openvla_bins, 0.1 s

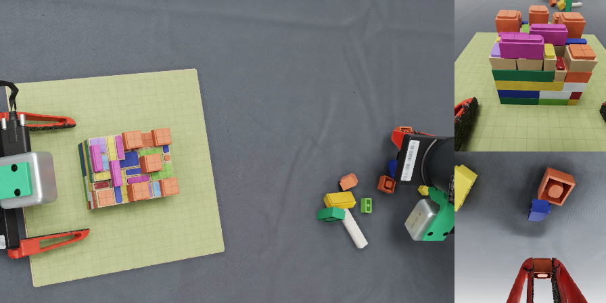R 202 -17 812, -34 -30 89, -93 -5 -37, 14. L -153 26 692, 72 -6 69, 14 99 -6, 98. Camera 704, 39 -11 -91

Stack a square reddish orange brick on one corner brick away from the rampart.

115 136 120 97 125 141 0 128 128 128 128 128 128 255
